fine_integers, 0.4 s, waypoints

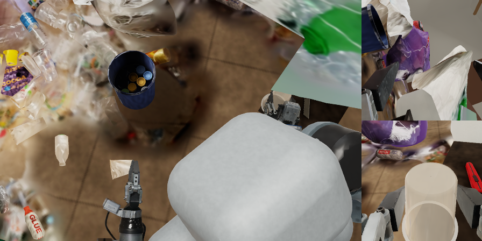R 214 -437 236, 61 -66 -43, -75 -65 -7, 56. L 320 27 277, 72 -65 24, -31 0 95, 88. Camera 23 107 1484, 24 -20 -95, -64 -77 0
21448,-43722,23644,21365,-10309,13935,5622,31964,2699,27740,13195,4264,8869,8766

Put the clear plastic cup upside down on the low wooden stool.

20569,-46365,22044,20667,-9640,13785,5342,31935,2650,27780,13229,4298,8819,8760
